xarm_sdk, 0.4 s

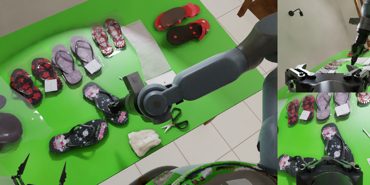R 421 -25 104, 47 33 -82, 5 -94 -34, 0. L 339 212 224, 73 -69 -2, -65 -67 -35, 103. Camera 118 37 958, 32 -20 -93, -54 -84 0
right.set_servo_cartesian([421.2, -24.8, 104.0, -157.3, -27.1, -7.6])
right.set_gripper_position(0)
left.set_servo_cartesian([339.2, 211.7, 223.6, -92.9, -69.3, -130.8])
left.set_gripper_position(850)

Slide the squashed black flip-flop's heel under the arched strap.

right.set_servo_cartesian([415.9, -30.6, 91.4, -162.0, -30.9, -3.1])
right.set_gripper_position(337)
left.set_servo_cartesian([338.7, 211.4, 223.8, -92.5, -69.3, -131.3])
